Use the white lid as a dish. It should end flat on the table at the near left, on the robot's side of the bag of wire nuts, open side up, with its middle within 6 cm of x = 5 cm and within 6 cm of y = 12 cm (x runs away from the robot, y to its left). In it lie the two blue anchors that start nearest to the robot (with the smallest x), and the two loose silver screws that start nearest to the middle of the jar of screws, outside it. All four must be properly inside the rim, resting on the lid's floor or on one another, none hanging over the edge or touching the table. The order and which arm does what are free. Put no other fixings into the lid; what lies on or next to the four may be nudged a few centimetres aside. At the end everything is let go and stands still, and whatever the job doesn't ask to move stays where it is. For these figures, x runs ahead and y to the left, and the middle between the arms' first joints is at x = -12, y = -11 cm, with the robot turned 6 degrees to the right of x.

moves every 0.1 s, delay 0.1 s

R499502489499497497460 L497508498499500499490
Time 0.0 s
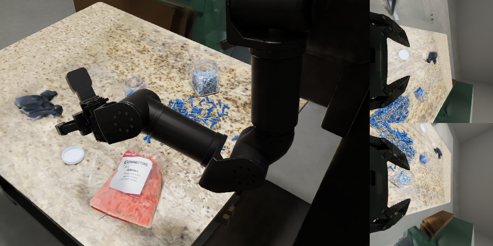C544 R527674532428558539549503587095e642625461 L422677438452559565581500559095e532636369

R498504479499495493460 L494517496498500498491
R495503472499492491460 L490526493496500497492e481496487
R493502468498490490460e499505533 L488530493494501497500e475494485
R493500479499493493467e500504531 L493523495495502497500
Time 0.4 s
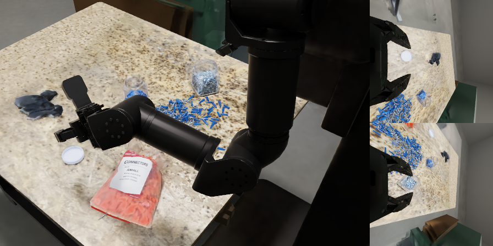C544 R526677520434569530541501591050e641626465 L418687434454565561580500560085e527635368

R493501485500493493477 L494523499496501497500
R495506480499492491488 L491529499495501496500
R493503482499492493495 L491529498495501496500e476495499
R493506484499492493500 L490528501495501497500e476494501
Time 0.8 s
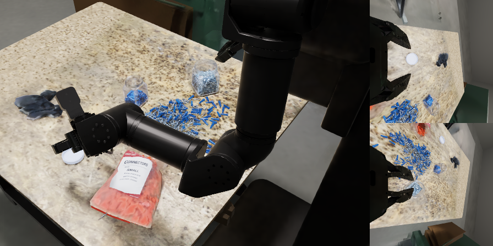C544 R525680513440577522532498595027e637629475 L415698433458570557581499559085e519634367

R493510483499492491500 L491532502494501496500
R493509485499493492500 L493528505495501496500
R492512486499491491500e474507525 L492525506497501499500
R493520483498489488500e472503539 L492527508498501500500
